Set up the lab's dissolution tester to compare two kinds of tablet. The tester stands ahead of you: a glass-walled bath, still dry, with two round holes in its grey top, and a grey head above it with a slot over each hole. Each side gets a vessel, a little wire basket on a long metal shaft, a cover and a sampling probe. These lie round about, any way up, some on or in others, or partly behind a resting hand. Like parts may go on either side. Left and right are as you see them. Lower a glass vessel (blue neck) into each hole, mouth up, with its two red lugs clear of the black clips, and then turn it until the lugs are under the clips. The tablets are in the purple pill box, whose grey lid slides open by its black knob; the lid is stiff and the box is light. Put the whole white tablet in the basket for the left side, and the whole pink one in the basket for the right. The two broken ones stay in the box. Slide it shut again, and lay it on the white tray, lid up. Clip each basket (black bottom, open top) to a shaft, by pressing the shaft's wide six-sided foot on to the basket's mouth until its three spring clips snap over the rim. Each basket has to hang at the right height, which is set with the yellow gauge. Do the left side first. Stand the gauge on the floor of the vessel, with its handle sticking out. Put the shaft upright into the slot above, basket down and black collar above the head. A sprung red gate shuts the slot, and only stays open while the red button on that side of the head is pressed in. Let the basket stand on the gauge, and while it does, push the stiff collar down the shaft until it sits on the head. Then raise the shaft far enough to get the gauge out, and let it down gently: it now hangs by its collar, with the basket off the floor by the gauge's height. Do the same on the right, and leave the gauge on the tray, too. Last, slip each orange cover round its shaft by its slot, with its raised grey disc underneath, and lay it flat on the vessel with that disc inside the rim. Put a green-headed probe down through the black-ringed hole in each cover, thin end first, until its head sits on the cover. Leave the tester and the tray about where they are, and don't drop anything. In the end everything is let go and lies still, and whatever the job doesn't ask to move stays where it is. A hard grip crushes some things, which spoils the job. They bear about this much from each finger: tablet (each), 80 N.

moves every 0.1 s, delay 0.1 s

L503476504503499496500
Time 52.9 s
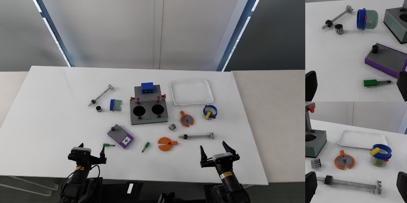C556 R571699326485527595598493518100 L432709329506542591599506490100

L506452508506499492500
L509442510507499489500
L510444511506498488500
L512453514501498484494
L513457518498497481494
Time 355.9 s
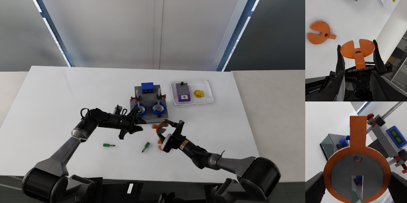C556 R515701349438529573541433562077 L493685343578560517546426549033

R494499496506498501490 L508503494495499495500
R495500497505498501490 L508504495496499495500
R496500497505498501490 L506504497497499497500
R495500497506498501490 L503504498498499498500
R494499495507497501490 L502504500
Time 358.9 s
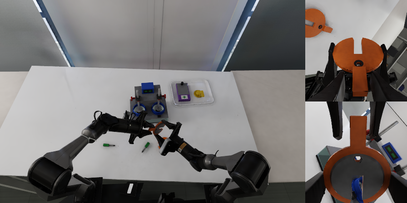C556 R511699347433518573540427555077 L502692342582556515540427555032

L501499501500500500491
L501498501500500500494
L501498501500500500483
L501498501500500500485
L500499501500500500492
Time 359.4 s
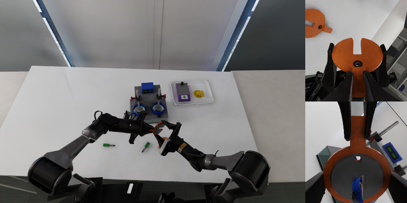C556 R511699347433518572540427555077 L503692342582556515540427555015

L500498500500500500493
L500498500500500500493
L500499500
L500499501
L500499500
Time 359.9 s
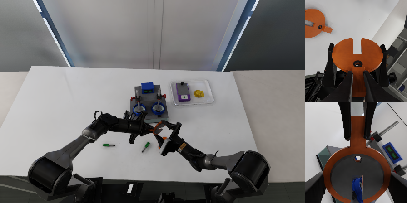C556 R511699347433518572540427555077 L503692342581556515540427555015

hold
R500500500500500500515
R500500500500500500516
R500500500500500500511
hold
hold
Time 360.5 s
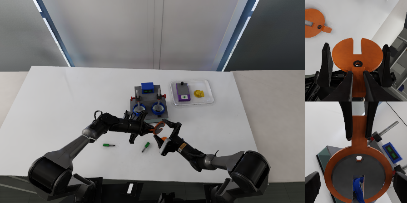C556 R511699347433518572540427555092 L503692342582556515540427556015

hold
R510498489
R521496479
R519496481
R520502485496499500495
R521508488492499500495
R522517491486497501488
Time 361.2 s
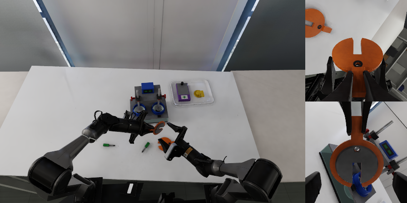C556 R517697341433518572541428556088 L503692342582556515540427556015

R520524495483496501491
R518527497481495502487 L495502497507500504490
R516527496481494502490 L489503495514500507490
R516530496480494502486 L483506496520499511490
R517531496479493502490 L480509500522499513490
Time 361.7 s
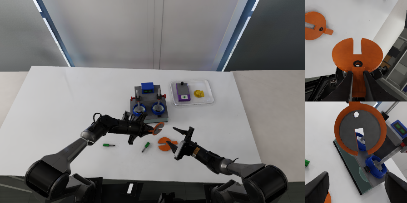C556 R526706340430530564541443572067 L501692341580557519543424549015

R518531497478493503486 L479511504522498514490
R519530498478492504491 L478512506521498514490
R520530499477493504487 L478513508521497515490
R522530499477493504491 L477513510521497515490
R522531499476493504491 L477514513521497515490
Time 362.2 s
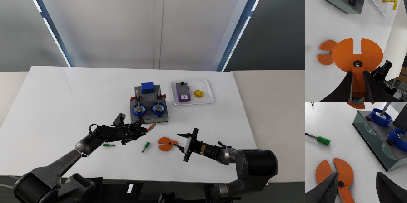C556 R534719340423544546537471588045 L493696342568563537556422528015

R523532499476493504495 L476514515520497516490
R512529500481494503500 L476513516520497516490
R502526501485495503500 L476512516520498517490
R498516502492497502500 L477511517521498517490
R498508502496498501500 L478510517521499517490
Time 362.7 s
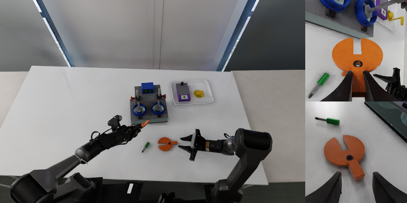C556 R540731340418551528531498595039 L485702347554564555571431511015

R499502500 L479510517521499517490
L480510518520499517490
L483511517519500516490
L485509516518500516490
L487507514518501516490
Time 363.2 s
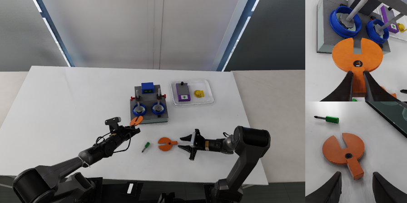C556 R540732341418551526530500595039 L477706352540558571585448494015

L488506512518502517490
L489506511518502516490
L491505510518504517490
L494503508518505516490
L497502506519506516490
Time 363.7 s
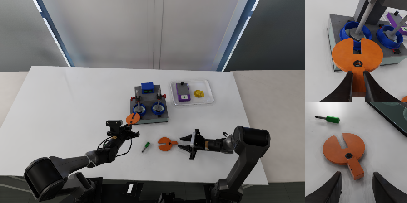C556 R540732341418551526530500595039 L473709356531549582594471482015

L499502504518507515490
L501502503518507515490
L504502507515506512490
L505502511512505508490
L504501510508504505490
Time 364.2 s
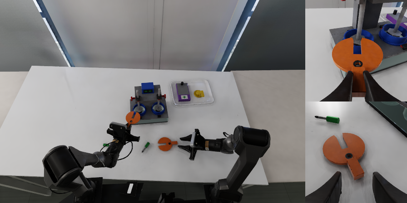C556 R540732341418551526530500595039 L473712358529538588595495470015

L504500509505502502490
L504499510504501500490
L504498511503500499490
L505497512503500498490
L505497512503500497490
